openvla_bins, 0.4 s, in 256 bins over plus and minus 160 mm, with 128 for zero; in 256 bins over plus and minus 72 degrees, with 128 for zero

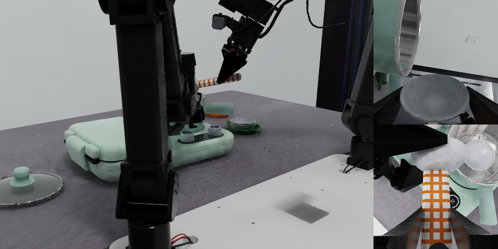R 81 -108 942, -47 83 29, 11 -27 96, 33. L 7 -94 953, 12 -26 96, -17 -96 -23, 77. Camera 361, 0 -96 -27

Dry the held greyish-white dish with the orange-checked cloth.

128 128 128 129 128 128 62 128 128 128 128 128 128 189
